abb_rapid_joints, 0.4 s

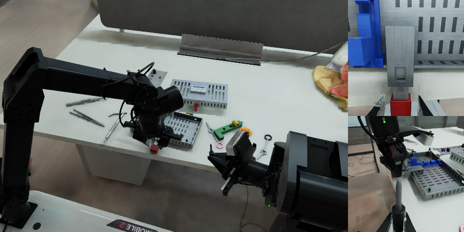R joints -2 86 17 37 -70 -30, 258 -145 85, 30 93 -20, 95 -31 -2, 11. L joints -47 114 84 -53 -9 -42, 297 36 28, 17 -1 -98, -4 -100 0, 34. Camera -213 -181 690, 68 21 -70, 30 -95 0
T_ROB_R: MoveAbsJ [-2.5,85.9,17.2,37.0,-70.0,-30.3], vmax, fine, tool0;
T_ROB_R: g_MoveTo 11.4;
T_ROB_L: MoveAbsJ [-46.9,113.6,83.7,-52.7,-8.5,-42.5], vmax, fine, tool0;
T_ROB_L: g_MoveTo 34.1;

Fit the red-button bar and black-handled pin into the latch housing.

T_ROB_R: g_MoveTo 0.0;
T_ROB_L: MoveAbsJ [-48.7,106.1,77.2,-47.8,-10.5,-39.7], vmax, fine, tool0;
T_ROB_L: g_MoveTo 25.5;
